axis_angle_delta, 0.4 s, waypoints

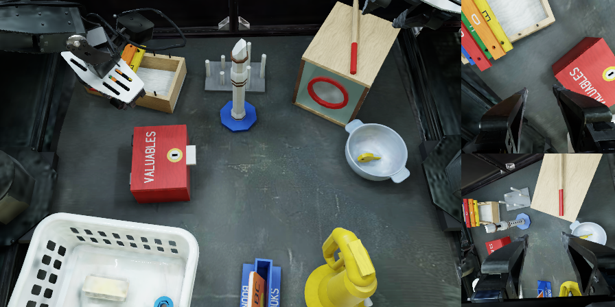R 148 -211 332, 43 24 -87, -19 -92 -35, 45. L 141 227 142, 17 -4 -99, -61 -79 -7, 35. Camera -296 21 770, 45 -1 -89, -2 -100 -1

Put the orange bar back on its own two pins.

right position: 0.0 0.0 0.0; rotation: 0.71 -0.27 0.65 0.1
left position: 14.5 2.0 -3.2; rotation: -0.24 -0.16 0.96 25.6; gripper: 3.4
